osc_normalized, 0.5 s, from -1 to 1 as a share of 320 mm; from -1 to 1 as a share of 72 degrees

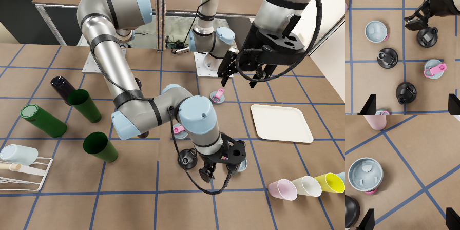R 722 213 172, 21 42 -88, 84 -54 -5, 88. L 519 243 374, 14 -4 -99, 0 -100 4, 88. Camera 819 15 709, -50 7 -86, 2 100 6

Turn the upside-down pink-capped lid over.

[-0.027, 0.104, -0.082, 0.016, -0.025, 0.054, -1.00, 0.000, 0.000, 0.000, 0.000, 0.000, 0.000, -1.00]
